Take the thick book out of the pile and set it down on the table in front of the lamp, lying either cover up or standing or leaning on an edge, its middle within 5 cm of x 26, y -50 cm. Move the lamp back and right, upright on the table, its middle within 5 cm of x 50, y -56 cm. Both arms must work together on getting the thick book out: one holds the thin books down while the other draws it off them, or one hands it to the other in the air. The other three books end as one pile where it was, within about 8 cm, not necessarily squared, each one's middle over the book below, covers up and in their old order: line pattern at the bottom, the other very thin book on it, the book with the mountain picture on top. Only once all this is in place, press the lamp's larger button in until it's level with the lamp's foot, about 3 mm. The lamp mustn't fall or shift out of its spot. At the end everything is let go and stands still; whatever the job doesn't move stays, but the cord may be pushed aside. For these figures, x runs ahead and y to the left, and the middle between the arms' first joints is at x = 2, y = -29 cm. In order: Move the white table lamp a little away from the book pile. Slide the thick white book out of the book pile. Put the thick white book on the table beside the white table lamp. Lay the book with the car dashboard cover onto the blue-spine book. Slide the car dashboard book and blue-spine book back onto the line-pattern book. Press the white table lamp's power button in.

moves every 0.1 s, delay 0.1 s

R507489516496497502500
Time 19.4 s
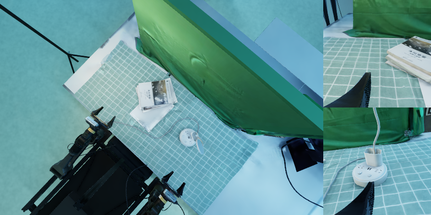C585 R528733163567521571571511431100 L413735268558520579580499441100

R514478532492494503500
R519474542492493502500
R521476545494493500500
R520485541494493499500
R519493540494494499500
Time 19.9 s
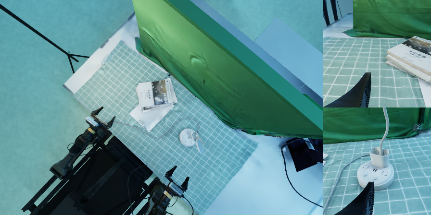C585 R534729175560534572574509434100 L413735268558520579580499441100

R519498541494494499500
R518501540495494499500
R518505540496495499500
R518509539496495499500
R518511537497496499500
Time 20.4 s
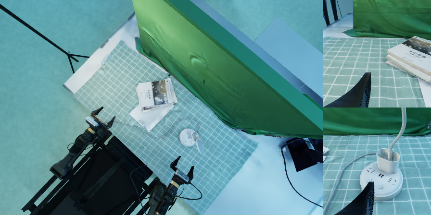C585 R541732190554543573579505439100 L413735268558520579580499441100

R517514536497496499500
R515518536497496499500
R514517533497496499500
R510510524499497499500
R508509519499498499500
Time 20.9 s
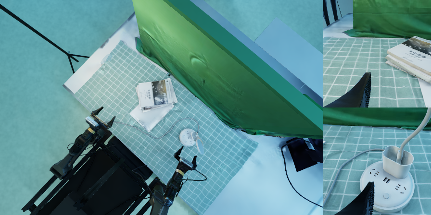C585 R547741203549550571582502442100 L413735268558520579580499441100

R506509518
R506509517500498498500
R506507515500498498500
R505505513
R504503512500498498500
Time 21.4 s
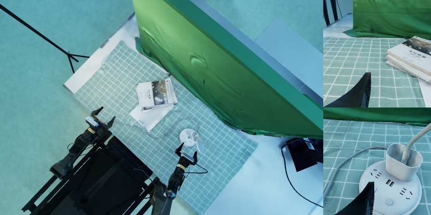C585 R549746208548552571582501443100 L413735268558520579580499441100

R503503511
R504502511
R504503510500498499500
R504501509
R502500507
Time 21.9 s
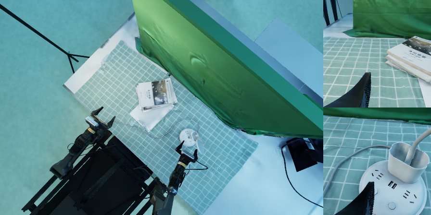C585 R549749211547553571583500445100 L413735268558520579580499441100

R501499506
R501498505
R501497505
R501497504
R502497504
R502497504
R501497504
R501497504
R501497504
R501497504
R501497504
R501497504
R501497504
R501497504
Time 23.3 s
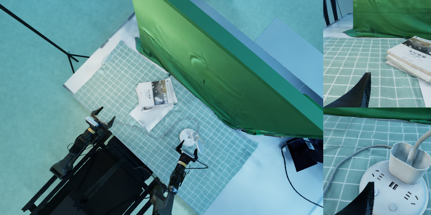C585 R550750211546553571584500445100 L413735268558520579580499441100

R502497504
R502497503
R501498503
R500498503
R500498503
R501498503
R501498503
R501498502
R501498502
R501498502
R510506511
R519514520501501499500
R521516522
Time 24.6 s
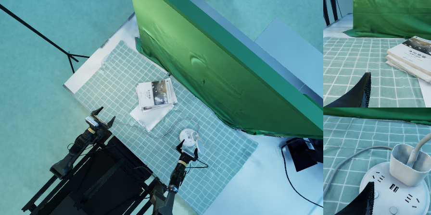C585 R551751214546553571584500445100 L413735268558520579580499441100

R520514520
R517511518
R515509516
R510505510
R509504509
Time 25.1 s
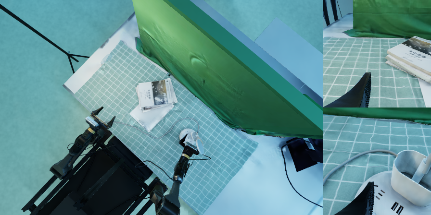C585 R557757222546553571584500445100 L413735268558520579580499441100

R508503508
R509503508
R508503507
R508503507
R508503507
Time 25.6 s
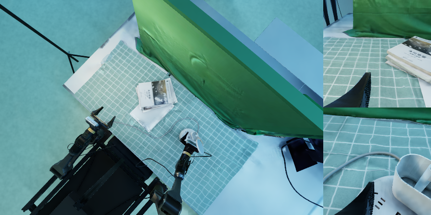C585 R559760225546553571584500445100 L413735268558520579580499441100

R507503507
R506501505
R505499503501501499460
R504498501501501499460
R503498501501501499460
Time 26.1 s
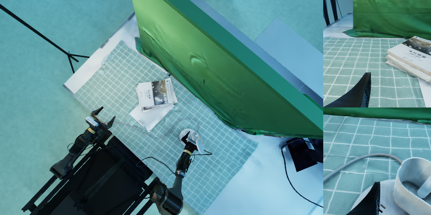C585 R560761226547553571584500445077 L413735268558520579580499441100

R502499501501501499460
R501499501500500499460
R502498501500500499460
R502499501501500499460
R501499501
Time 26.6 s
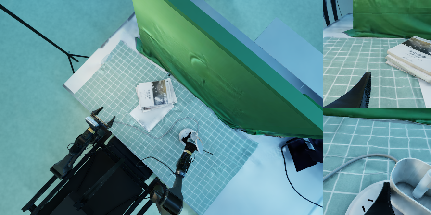C585 R561761226547553571583501444066 L413735268558520579580499441100

R501499502
R501498502
R501498501
R501499501
R501499502
R501498502
R501498501
R501499501
R501499502
R501499502
R501499502
R501499501
R501499501
R501498501
R501498501
R501499501
R501499501
R501499501
R501498501
R501498501
hold
R501499501
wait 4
R506484500 L502491502492498498500
R512470500 L504482505485497495500
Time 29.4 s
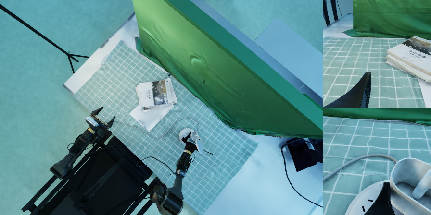C585 R561761227547552571583500445066 L413735268558520579580499441100

R526468498500504500490 L507476507480496493500
R538467497501508499490 L509475509479495492500
R535468500504508497490 L507483507483496494500
R539473500505509497490 L508486508483496494500
R543480500504511497490 L510487509483495494500
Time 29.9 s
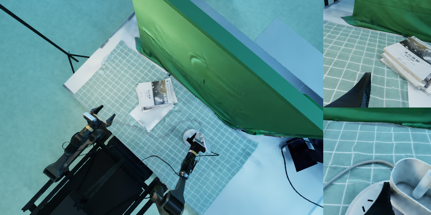C585 R570757225550556566580500440066 L416727270556534575582481447100

R542484499504511497490 L510487510484495494500
R540493499504508497490 L513485513482494494500
R537500500504505497490 L516484516479493493500
R527501501504503497490 L520484519477492492500
R518497503504501497490 L522485521476491492500
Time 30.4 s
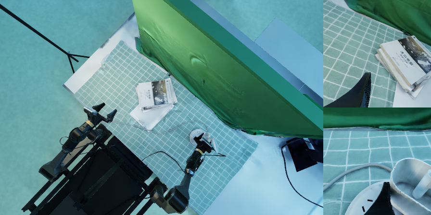C585 R583761224557556561573500432066 L420721275554548570584464459100

R509500501503501498490 L524489523476491493500
R506503500 L525491524476491493500
R504503499501500499535 L527495525476491493500
R503503498500501500535 L527497526476490493500
R503503497500501501530 L528500527476489493500
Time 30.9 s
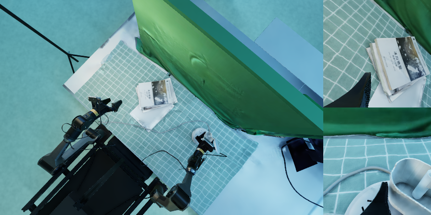C585 R586761225559551563573500432080 L430717285551564558584448484100

R501501497499500501510 L528503528476489494500
R496495492 L529507529476489494500
R491489487 L529510529476489495500
R484481480 L529513529477489495500
R479475476 L528515529477488495500
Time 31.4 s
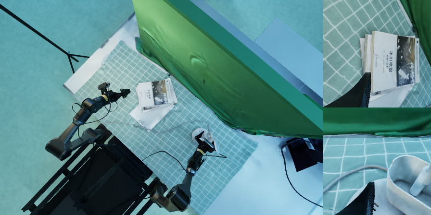C585 R585760224559551563573500432099 L442720298548577542581443514100

R483482481 L519512519484492496500
R482483479 L517513517485492497500
R479481475 L518514518484492497500
R479482475498501502500 L518513517485492497500
R486489483 L519519518484491497500
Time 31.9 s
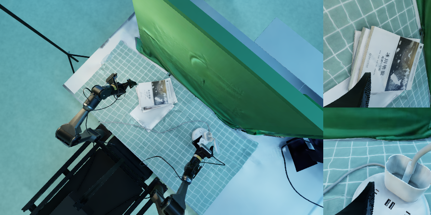C585 R579750217559550563573500432099 L450726307546584529575446537100

R492498489 L520523520482490497500
R495502493497500502500 L516519517485492498500
R496503494497500502500 L516522516484492498500
R496503494498501502500 L517525517483491498500
R497502494 L515521514485492498500
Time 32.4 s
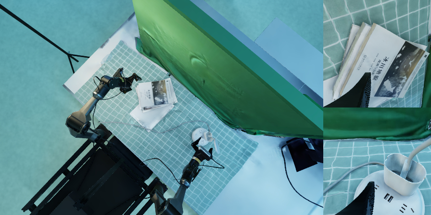C585 R577748215559550563573500432099 L457736315545588517569454555100

R497502494 L514525513484491498500
R496501495 L513525512485492499500
R496501495 L513525512485492499500
R496501495 L508517507489495499500
R496502495 L506514504491495499500
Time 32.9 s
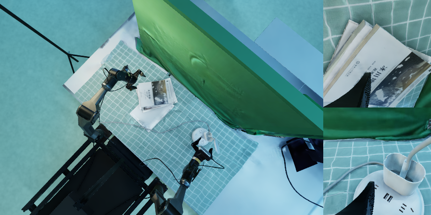C585 R577748214559550563573501431099 L463747321544590505562466570100

R496502495 L505511504492496499500
R496502495 L506511504492495499500
R496502495 L505511503492496499500
R496501495 L504509502493497499500
R496501496 L503507501494497499500
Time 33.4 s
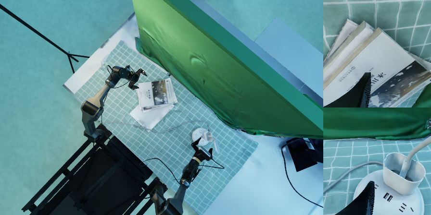C585 R577748214559550563573501431099 L465753324544590499558472576100

R497501496 L503506501495497499500
R497502496 L503506501495497499500
R497502497 L503506502495497499500
R497502497 L502504501496498499500
R497502497 L501501500497499499500
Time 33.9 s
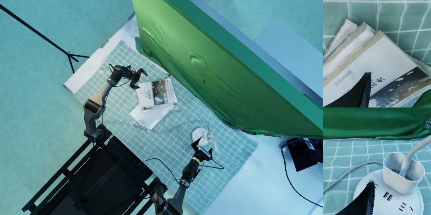C585 R577748214559550563572501431099 L466756325545589496556476579100

R497502497
R497502497 L501498499
R498501497 L501498498
R499501498 L501498498
L501498499
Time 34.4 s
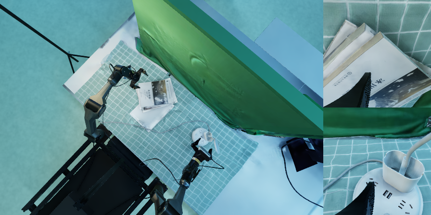C585 R576748213559551562572500431099 L466756325545589496555476580100

L501499498
L501498498
L501498498
L501498498
L501499498
L501499498
hold
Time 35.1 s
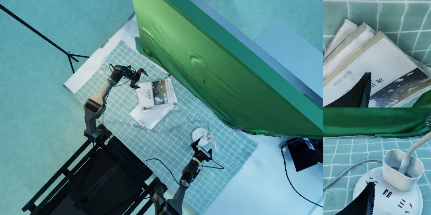C585 R576748213559552562572500431099 L466756325545589495555476580100

hold
hold
hold
hold
hold
hold
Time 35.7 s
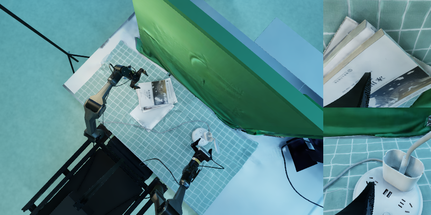C585 R576748213559552562572500431099 L466756324545589495555477580100

R489499507501502507500 L501501510506504503500
R477498514503505513500 L503502519512509505500
R468497522505506518500 L504503525517513507500
R464496528506504520500 L504504525519515509500
R473496522505502515500 L504503517514512507500
R472498523505500514500 L503504516513511507500
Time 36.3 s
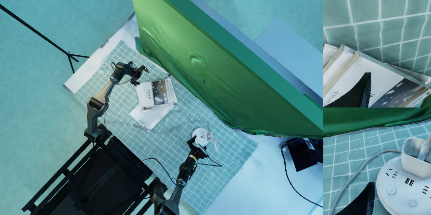C585 R566749218552561560566516427099 L467757333540592504564469570100

R469499527505499515500 L503505516514512507500
R473498525505499514500 L503505515513511506500
R470499528505499515500 L503514514508508506500
R468502529504498516500 L503522514504505505500
R469504529504498515500 L502525512502503504500
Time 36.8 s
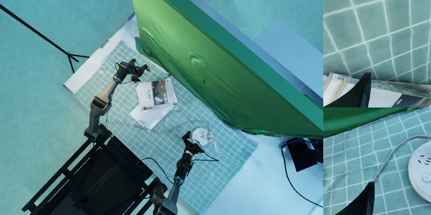C585 R555749226539566564562532429099 L468760338534593511574466558100

R468507530504496516500 L501522501500502505500
R467508532504495516500 L501517493499502506500
R467507532504495515500 L502511490499502505500
R465506533504495515500 L503509482498502506500
R464506533503494514500 L502508476497501506500
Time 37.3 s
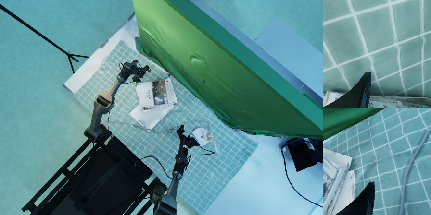C585 R542750237522569569556549433099 L468768338530595508576471558100

R465506533503494514500 L502506474497501507500
R464506533504494515500 L501502472497501506500
R463506534504494515500 L500504469496501506500
R463506534504493515500 L500505466495501506500
R462505534504493515500 L501506465495501507500
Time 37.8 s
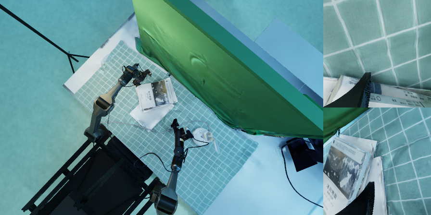C585 R529752249504569573549562439099 L468769331523597506578478558100

R461505534505493514500 L502507463494501507500
R461504533505493514500 L503508462494501507500
R460503533505493514500 L504508460493501506500
R460502533506493515500 L505508458493501506500
R460502532506493515500 L506509458493501506500
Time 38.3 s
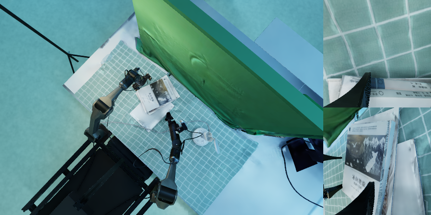C585 R515754261487564576540574446099 L467769322517599503580485558099

R472501522504495510500 L508509453493500507500
R483500513502497505500 L510509449493500507500
R491500506501498502500 L508508458494500505500
R494500505 L510509458494502505500
R495501504 L511510457493504504500
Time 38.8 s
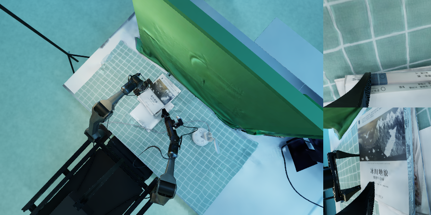C585 R508754266478559577535579450099 L468769312511599501578491561099

R495501504 L512511456493504504500
R495501504 L509517461493506505500
R495501504 L506521469493506505500
R495501504 L503520474494505505500
R496501503 L502523476494505505500
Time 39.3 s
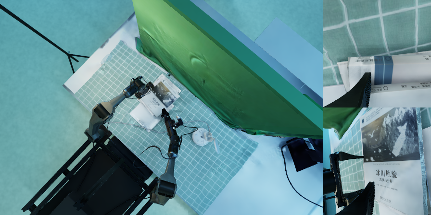C585 R508754267477559577535579450099 L471768307510599499577492563099

R497500502 L502526476494506505500
R498500501 L502528477493506506500
R498499501 L502531477493506506500
L501533477493506506500
L501533478493506506500
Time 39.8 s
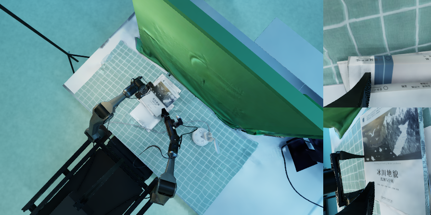C585 R507755267477559577535579450099 L471768307510599499577493563099

L501533477493506506500
L501532477493506506500
L501532477493506506500
L501532477494506506500
L501532477494506506500
L501532477493506506500
L501532477493506506500
L501532477493506506500
R513500495500497500500 L500519484496504503500
R526500490500495501500 L499506490498502500500
R537500485499493501500 L498496497499500498500
R545501483499493500500 L495486502501498496500
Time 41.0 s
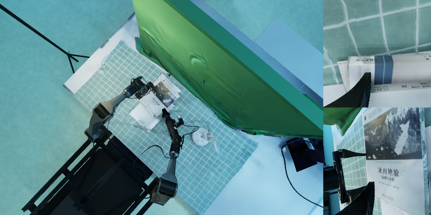C585 R510754266472558577534581452099 L471768307510599499577493563099

R530501487499495499500 L490489513501498497500
R515502492499497500500 L487491521
R505502496 L487496523
R500501498 L490504517500502501500
R501501498 L493511510499502502500
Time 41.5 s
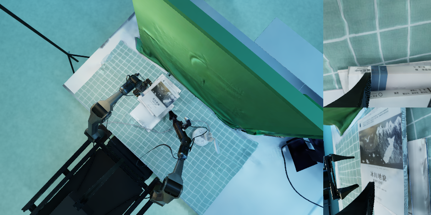C585 R519754263468558575536581453099 L467766312514599500575490566099

R501501498 L495514505498502502500
R501501498 L498513502499502502500
R501501499 L500510501499502502500
R501502499 L500509501
R501501498 L500508501499502502500
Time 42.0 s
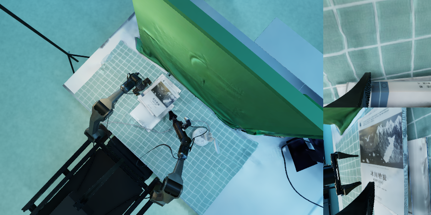C585 R519754263468558575536581454099 L466771314511599497575493566099

R501502498 L499509500
R501502498 L499508500
R501502498 L499505500
R501502498 L499504500
R501502498 L500503500
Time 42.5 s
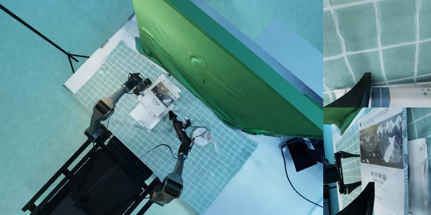C585 R519754263468558575536581454099 L466773314510599496575495566099

R501502498 L500502501
R500501499 L499502500
hold
hold
hold
